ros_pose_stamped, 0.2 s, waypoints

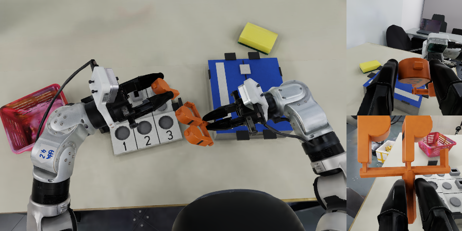R 287 -28 171, -19 97 -17, 98 19 -4, 14. L 321 66 264, 36 -93 9, -93 -36 8, 30. Camera 76 54 682, 41 -2 -91, -4 -100 0
right_pose: {position: {x: 0.2867, y: -0.0277, z: 0.1707}, orientation: {x: -0.497, y: -0.582, z: -0.398, w: 0.506}}
right_gripper: {position: 0.0142}
left_pose: {position: {x: 0.3213, y: 0.0655, z: 0.2643}, orientation: {x: 0.571, y: -0.357, z: 0.594, w: 0.440}}
left_gripper: {position: 0.0302}

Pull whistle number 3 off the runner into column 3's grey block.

right_pose: {position: {x: 0.2857, y: -0.0287, z: 0.1719}, orientation: {x: -0.486, y: -0.584, z: -0.403, w: 0.511}}
right_gripper: {position: 0.0000}
left_pose: {position: {x: 0.3480, y: 0.0745, z: 0.2318}, orientation: {x: 0.670, y: -0.268, z: 0.598, w: 0.348}}
left_gripper: {position: 0.0000}
